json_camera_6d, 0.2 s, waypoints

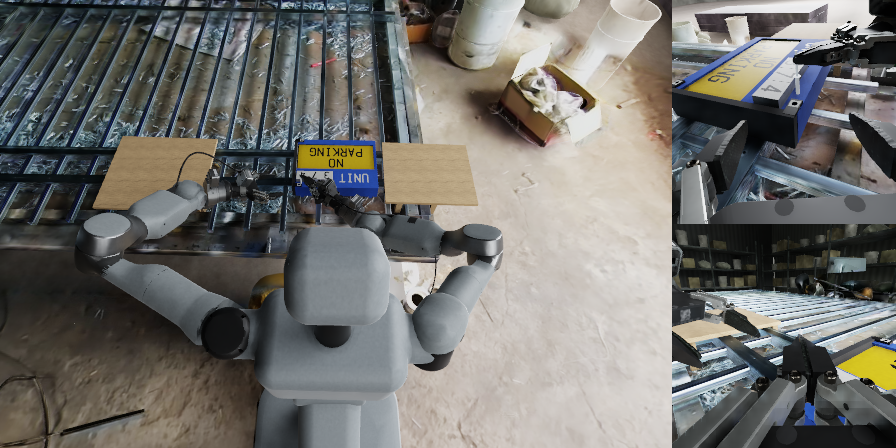R -118 -164 1275, -76 -58 28, 64 -65 40, 2. L -199 -135 1280, 85 -15 50, 41 79 -46, 80. Camera 1206, 3 -51 -86
{"right": {"position": [-0.118, -0.164, 1.275], "rotation": [0.053, -0.486, -0.872, 0.643, -0.652, 0.402], "gripper": 0.002}, "left": {"position": [-0.199, -0.135, 1.280], "rotation": [0.326, -0.599, -0.732, 0.411, 0.786, -0.461], "gripper": 0.080}}

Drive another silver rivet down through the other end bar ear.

{"right": {"position": [-0.127, -0.164, 1.278], "rotation": [0.068, -0.481, -0.874, 0.639, -0.652, 0.408], "gripper": 0.000}, "left": {"position": [-0.199, -0.135, 1.280], "rotation": [0.327, -0.599, -0.732, 0.411, 0.787, -0.460], "gripper": 0.080}}
